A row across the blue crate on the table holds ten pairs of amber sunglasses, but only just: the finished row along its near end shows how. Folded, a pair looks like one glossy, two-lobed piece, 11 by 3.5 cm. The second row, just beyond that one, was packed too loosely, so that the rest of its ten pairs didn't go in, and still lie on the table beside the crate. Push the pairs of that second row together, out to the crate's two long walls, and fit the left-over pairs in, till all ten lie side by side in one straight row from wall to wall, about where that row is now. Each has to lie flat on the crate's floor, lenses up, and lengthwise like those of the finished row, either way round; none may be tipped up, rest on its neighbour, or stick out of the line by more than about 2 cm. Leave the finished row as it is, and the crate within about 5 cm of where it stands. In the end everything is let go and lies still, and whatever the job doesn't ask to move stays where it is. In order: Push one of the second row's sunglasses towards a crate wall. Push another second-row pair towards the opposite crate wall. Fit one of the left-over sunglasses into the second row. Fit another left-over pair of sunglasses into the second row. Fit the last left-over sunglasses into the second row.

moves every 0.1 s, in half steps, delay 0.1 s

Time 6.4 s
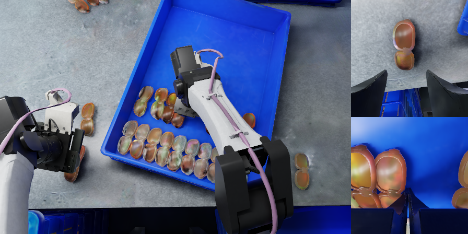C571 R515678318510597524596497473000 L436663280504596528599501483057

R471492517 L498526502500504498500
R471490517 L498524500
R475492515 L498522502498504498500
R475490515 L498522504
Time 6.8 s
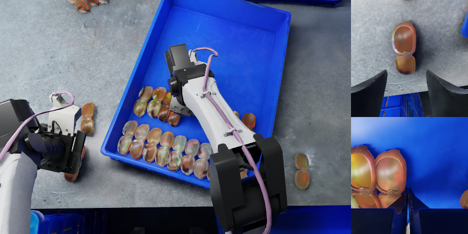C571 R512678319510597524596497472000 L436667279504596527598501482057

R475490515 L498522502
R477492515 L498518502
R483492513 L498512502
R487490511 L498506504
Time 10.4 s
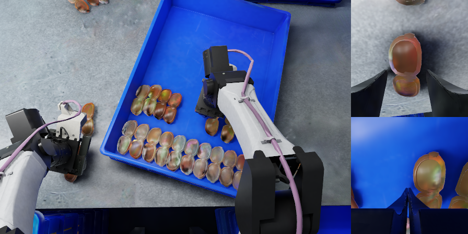C571 R529676317505596526596503471000 L435680280505596527598500481057

R563502469496496490500
R557502471496496490500
R553502470496496490500
R553504468496498490500
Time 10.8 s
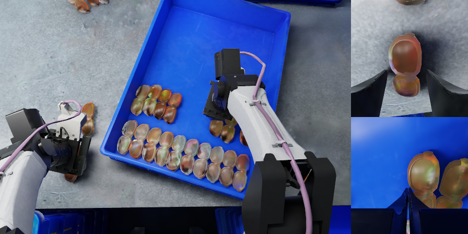C571 R534676316504596526596504472000 L435680280505596527598500481057

R551504468496498490500
R551502470495498488500
R549502470495498488500
R549504470495498488500
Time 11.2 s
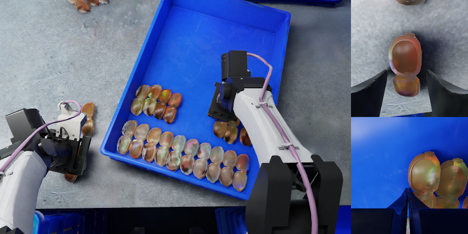C571 R537676315504596527596504472000 L435680280505596527598500481057

R545504470494500490500
R539504470494500490500
R535504472496498490500
R533502471496498490500
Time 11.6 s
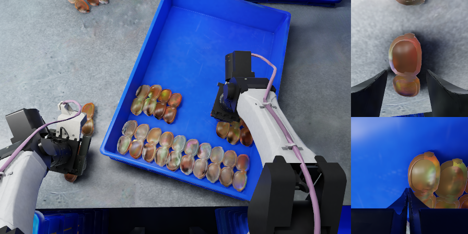C571 R539676315504596527596504472000 L435680280505596527598500481057

R533502473494500490500
R533502473494500490500
R529502477496500490500
R521504483496500490500
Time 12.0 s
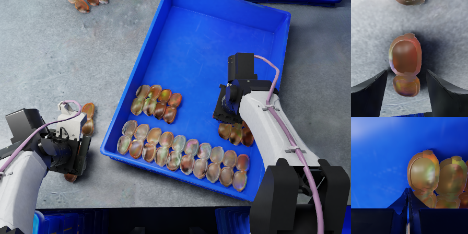C571 R541676313505596526596503472000 L435680280505596527598500481057

R514502491496500492500
R510504494498500494500
R510504496498500494500
R510504496498502494500
R510504496
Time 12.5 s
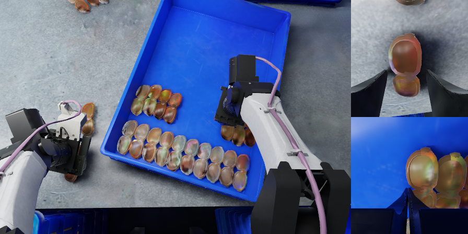C571 R542676312506596526596501473000 L435680280505596527598500481057

R508504496
R506504496
R504504496
R502504498
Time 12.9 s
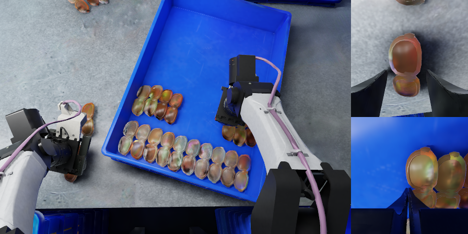C571 R543676312508596526596499472000 L435680280505596527598500481057

hold
hold
hold
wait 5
R484502503 L500500500500500500467
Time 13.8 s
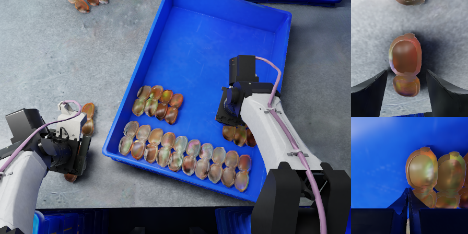C571 R543676312509596526596499472000 L435680280505596527598500481057

R468500507 L498500500500500500467
R451496512 L500496500500500500480
R439490519 L500492500500500500490
R443462529504500508500 L500466502500500500490
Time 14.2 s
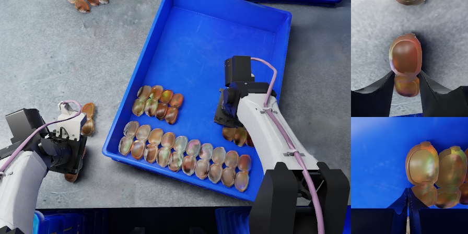C571 R542676310512597523596494473000 L435680280505596527598500481034

R454432534508500510500 L498440502500500500490
R470394537511500513500 L494398510
R477370533513498513500 L487366523510502504490
R493352526517494513540 L493352528512502507490
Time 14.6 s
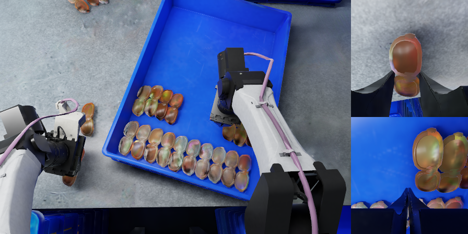C571 R540669309514598517596491473000 L437671277508597521598496481034

R509342516521492513540 L499350530512502507490
R528364505523492513540 L513374531512502505490
R536392500523490515517 L526396535510502504490
R536416490517488515511 L537412532508500504490
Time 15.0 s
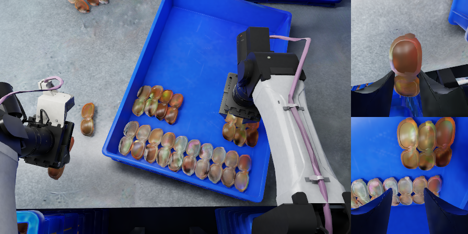C571 R546651307515597518596491473049 L438650280507597524598498479034

R514438499513488515500 L525438521506498504490
R514448497515486515500 L535460526504496504490
R522454491517486515500 L551476530
R541454478517488515500 L568478539
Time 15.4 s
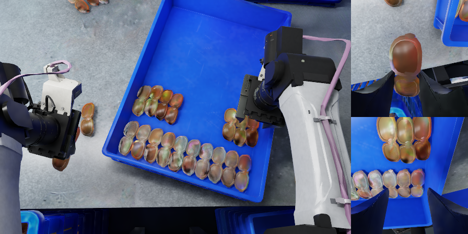C571 R555646302514597519596491475055 L445642284507596525597499477034

R523464483513488515500 L547484528502494502490
R521476483511486515500 L545492530500492502490
R523484479509484516500 L551496534498492502490
R537484470511486517500 L566496545500494502490
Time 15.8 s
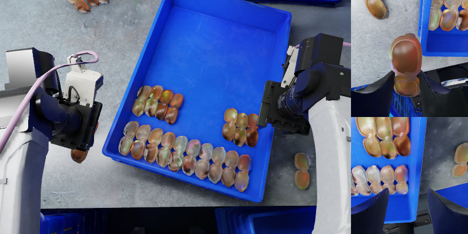C571 R565643297514597520597492475055 L455640289508596526597499475034

R523478483513486515500 L546496536500494502490
R521478487515484513500 L544494536502492504490
R525480485515482513500 L552494540502492504490
R541482476513484513500 L566494547502494504490
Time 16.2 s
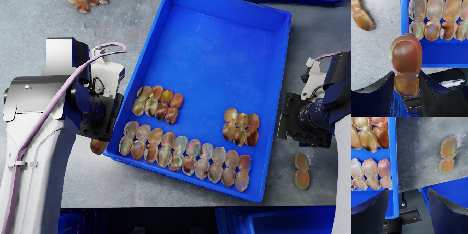C571 R575643290512597519597493477055 L465640293508596525597498474034

R524480491515486513500 L548496538502494502490
R522488491515484513500 L546496538502492502490
R525494487515484513500 L554494542502492504490
R541500480516484511500 L568496549502494504490
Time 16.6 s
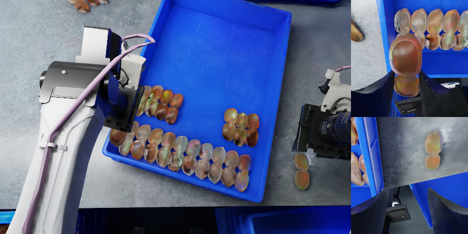C571 R585643284510598519597494478055 L476640299508596525597498474034

R524494495518486509500 L551498534500494502490
R518508505520484509500 L547500530500492502490
R518524507520484509500 L553498534500494504490
R526540499518486509500 L566498543500494504490
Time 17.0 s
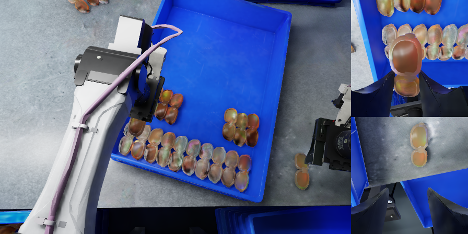C571 R593647278509598519598494480055 L486640304509596526596498474034

R514524507518486509500 L551502532
R501534516518486511500 L547510532500494504490
R497552524518486509500 L553514534500494504490
R497570520516488511500 L564518543502496504490
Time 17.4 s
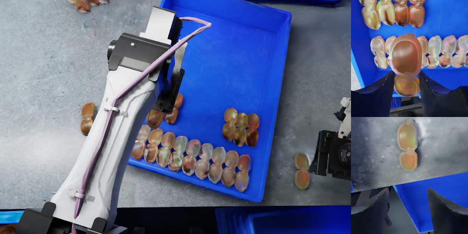C571 R599655274510597520598494483055 L496641310509596525596498473034

R491550520513490513500 L549518530
R487544523513490513500 L541528528500496504490
R485544531515490513500 L541538530500494504490
R483554531513490513500 L550552538502494504490
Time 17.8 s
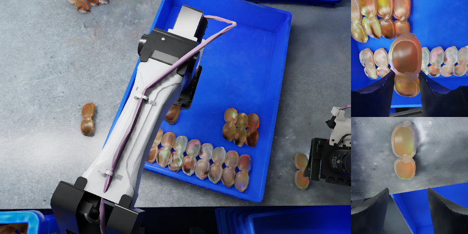C571 R600664273510597521599493486055 L506644314509596525596498472034

R483540529513492515500 L539542528502496504490
R483520527513494513500 L527550521
R485504531516494511500 L519552521504496504490
R487498533516494511500 L513566515500496506490
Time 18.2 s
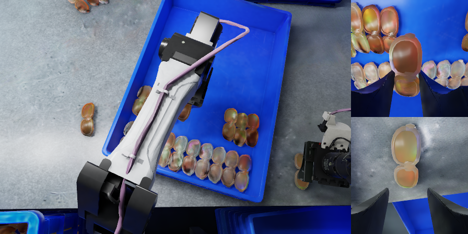C571 R600670272508598520599495487055 L513651318510596527596498472034

R487498533516496511500 L508576502492498508490
R487498533516496511500 L504562498492498508490
R489498532514496509500 L498552498494498508490
R489496526510496508500 L496546498496498506490
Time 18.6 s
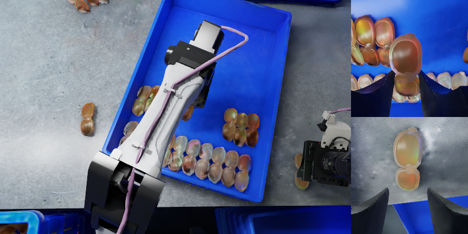C571 R599670273506597523599496488055 L515659320510596527596498472034

R493496520508498506500 L496546498496498506490
R497492516506498502500 L494544494496498508490
R501490512 L496542496496498506490
R504492508 L494540494496498508490
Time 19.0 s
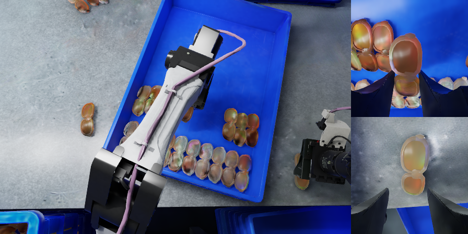C571 R598671275502597526599501489055 L516663320510596527596498472034

R504494504 L494538496496498506490
R502496500 L494540496496498506490
L494534496496498506490
L494528494494498508490
